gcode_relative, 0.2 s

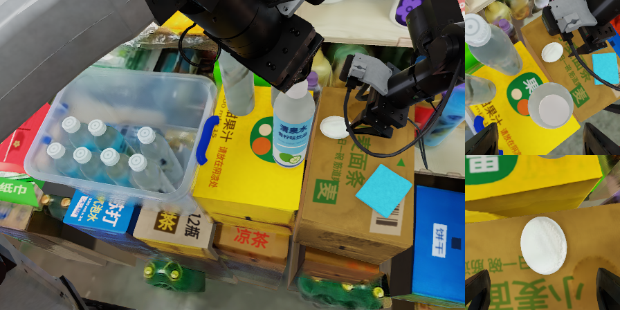R 450 -86 48, 8 52 -85, 98 -17 -1, 77. L 358 53 276, 42 -31 -85, -58 -81 0, 61. Camera 63 30 590, 43 17 -89, 19 -98 -10

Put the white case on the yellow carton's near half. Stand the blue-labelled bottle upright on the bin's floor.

T1 G91 G1 X0.0 Y0.0 Z0.0 A0.0 B0.0 C0.0 S75.8
T2 G91 G1 X-4.1 Y-4.9 Z0.0 A0.0 B0.0 C-1.0 S62.0
